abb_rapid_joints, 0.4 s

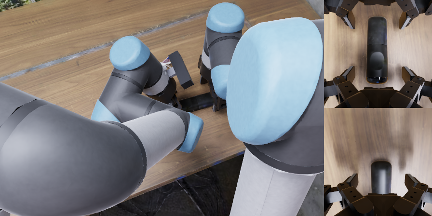R joints -201 -77 128 -141 -90 75, 464 -285 31, 0 0 -100, -100 10 0, 85. L joints -228 -57 108 -158 -108 44, 470 -195 23, -5 -41 -91, -100 10 1, 85. Camera 2 58 879, 48 -21 -85, -40 -92 0
T_ROB_R: MoveAbsJ [-200.9,-76.7,127.7,-141.1,-90.0,74.6], vmax, fine, tool0;
T_ROB_R: g_MoveTo 85.0;
T_ROB_L: MoveAbsJ [-228.5,-56.6,107.6,-157.9,-108.0,44.2], vmax, fine, tool0;
T_ROB_L: g_MoveTo 85.0;

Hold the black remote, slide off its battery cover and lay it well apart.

T_ROB_R: MoveAbsJ [-200.9,-76.6,127.8,-141.3,-90.0,74.6], vmax, fine, tool0;
T_ROB_L: MoveAbsJ [-228.5,-56.5,107.3,-158.2,-107.9,44.3], vmax, fine, tool0;
